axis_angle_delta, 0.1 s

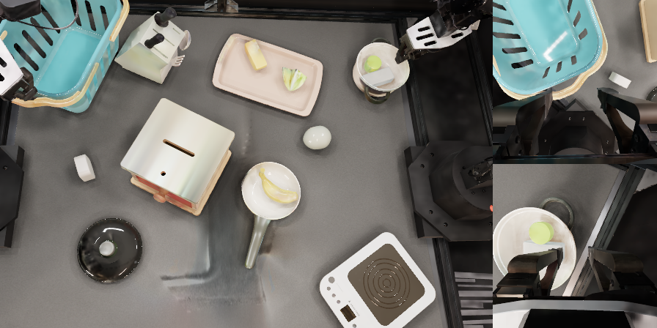R 289 -392 57, 13 18 -97, 37 -92 -12, 31. L 141 330 188, 12 -11 -99, -70 -71 -1, 52. Camera -183 40 781, 30 -10 -95, -4 -99 10

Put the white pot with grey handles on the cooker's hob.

right position: -0.2 0.0 -0.5; rotation: -0.25 0.97 0.07 0.8; gripper: 3.0
left position: 0.0 0.0 0.0; rotation: 0.91 0.14 0.39 0.1
